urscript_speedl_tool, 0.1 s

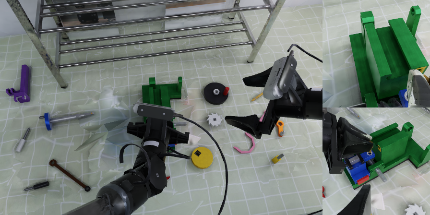R 173 460 269, -71 58 40, 47 -3 88, 100. L 3 562 281, 16 51 85, 98 0 -19, 13. Camera 676, 0 88 48, 100 0 0

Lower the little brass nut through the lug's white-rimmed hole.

speedl(in_tool([0.000, 0.000, 0.000, 0.00, 0.00, 0.00]), a=5) # right
rq_move(1) # right
speedl(in_tool([0.003, 0.004, 0.000, 0.00, 0.00, 0.00]), a=5) # left
rq_move(255) # left
